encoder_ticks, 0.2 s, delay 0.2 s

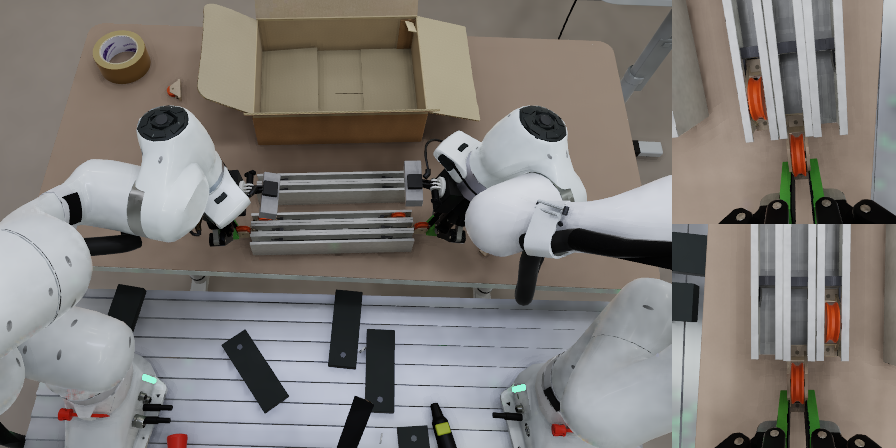R joints 56 -31 -25 -168 3 149 -63, 277 -176 43, -2 29 -96, 100 7 0, 13. L joints -11 -37 -30 -167 -32 135 74, 255 199 46, 0 -11 -99, -100 -6 1, 14. Camera -196 -9 1026, 43 1 -90, 4 -100 0
2689,1696,1762,136,2087,3738,1331,13,1918,1622,1710,147,1686,3583,2894,14

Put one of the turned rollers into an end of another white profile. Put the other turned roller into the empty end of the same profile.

2705,1715,1767,146,2098,3748,1341,0,1917,1641,1696,158,1682,3596,2881,0
